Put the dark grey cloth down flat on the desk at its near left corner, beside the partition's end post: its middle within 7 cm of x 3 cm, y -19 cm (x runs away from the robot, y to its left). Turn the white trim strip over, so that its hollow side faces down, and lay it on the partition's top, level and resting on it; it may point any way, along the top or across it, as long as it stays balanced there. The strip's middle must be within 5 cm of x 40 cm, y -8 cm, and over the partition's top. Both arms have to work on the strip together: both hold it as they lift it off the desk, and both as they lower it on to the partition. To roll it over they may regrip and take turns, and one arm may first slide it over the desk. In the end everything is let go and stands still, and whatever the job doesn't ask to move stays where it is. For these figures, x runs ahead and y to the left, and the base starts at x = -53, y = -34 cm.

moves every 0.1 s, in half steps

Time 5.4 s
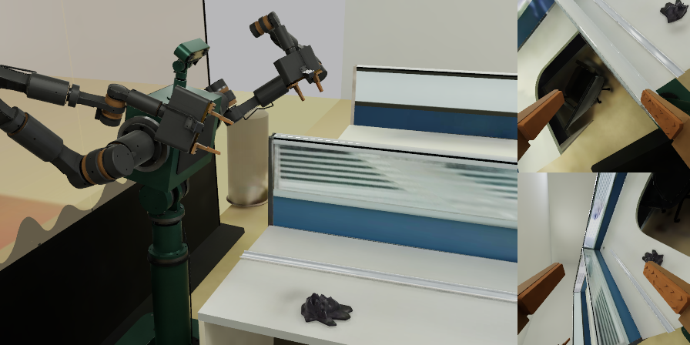C520 R477608607591536482460589478072e337571601 L545617763545585474419527448072e545598836 E500538

R541532506492494507500 L493512477501500504500
R534528506493494505500 L493508481501498504500
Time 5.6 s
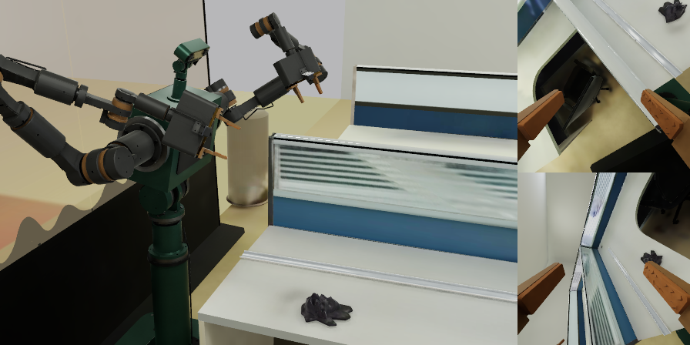C520 R482611608591538483459587474072e343566600 L544619760544586474419526448072e545598834 E500538

R531526507495494504500 L494508483
R540530508494492507500 L494510479500500504500
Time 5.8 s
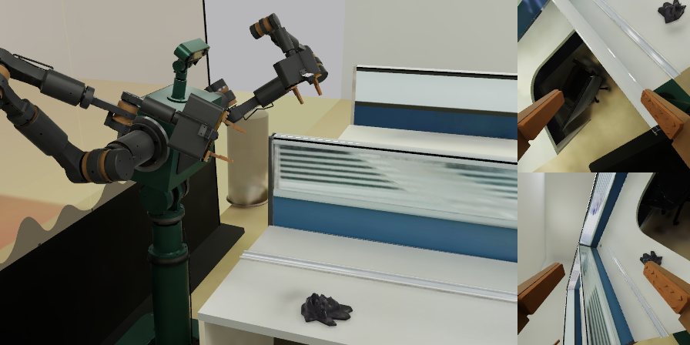C520 R486615609591539484458585470072e351563595 L543620758543587475419525448072e546598832 E500538

R547534512492490507500 L490514474
R564548516488488509500 L487518466500498506500
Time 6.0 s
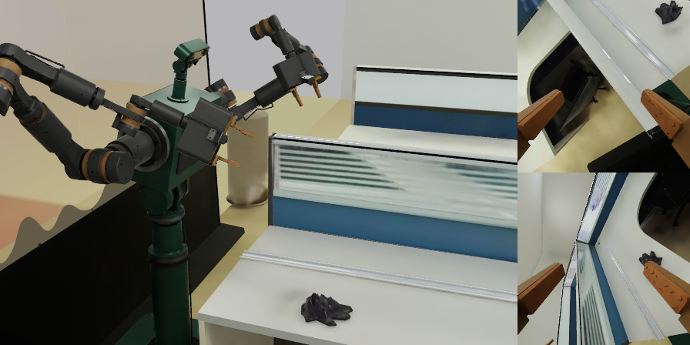C520 R492618611590541486457583465072e361560591 L542621755541588475418523447072e546598829 E500538

R578558519485484510500 L484522459501498508500
R591574525482482515500 L481530451502498510500
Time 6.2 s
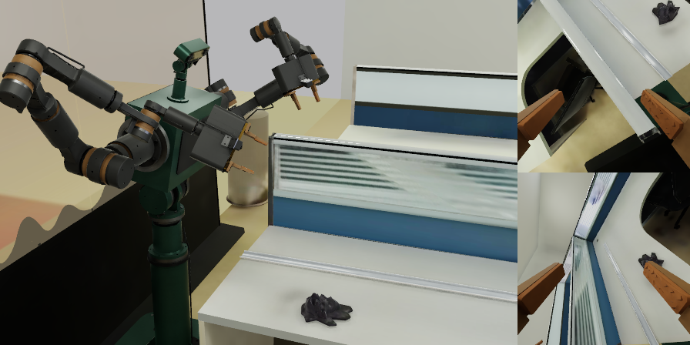C520 R501624612590543489457579457072e376557586 L540624750538589475418521447072e547597825 E500538

R598582526479482517500 L477534447502498510500
R602588531476480522500 L475538445502496510500
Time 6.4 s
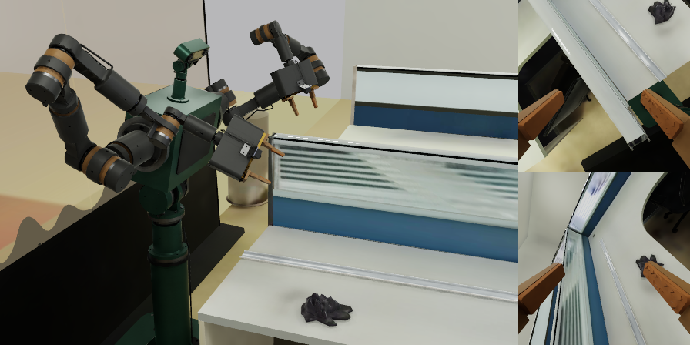C520 R511632615587548491455572448072e394555587 L538627744535590476418518446072e547598820 E500538

R601590534475480525500 L474542444502496512500
R598588537477480528500 L471546442502494512500
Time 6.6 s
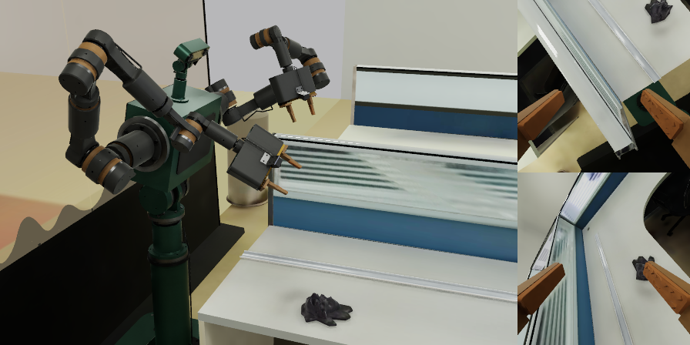C520 R522642619583555493453563438072e410553592 L535632738532592477418514444072e547598814 E500538

R594588539478480532500 L469548443502494512500
R585580538478482532500 L468548446502494510500
